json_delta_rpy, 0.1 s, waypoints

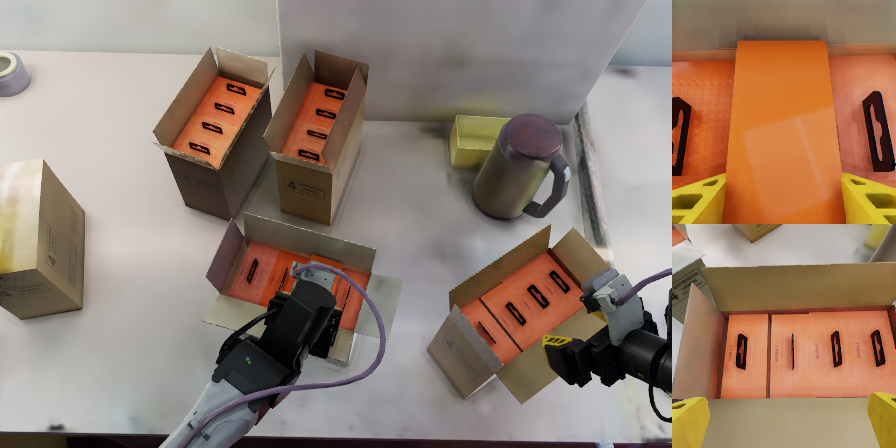R 239 -219 312, 59 40 -70, 56 -83 -1, 83. L 303 143 200, 67 -20 -72, -29 -96 -1, 50. Camera -1 129 1022, 48 -3 -87, 0 -100 3

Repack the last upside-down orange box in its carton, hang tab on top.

{"right": {"position": {"x": 5.2, "y": 7.6, "z": 3.4}, "rotation": {"roll": 3.3, "pitch": 1.0, "yaw": -0.8}, "grip": 0.89}, "left": {"position": {"x": -0.5, "y": 0.7, "z": 48.6}, "rotation": {"roll": -0.5, "pitch": -0.8, "yaw": 0.4}, "grip": 0.32}}
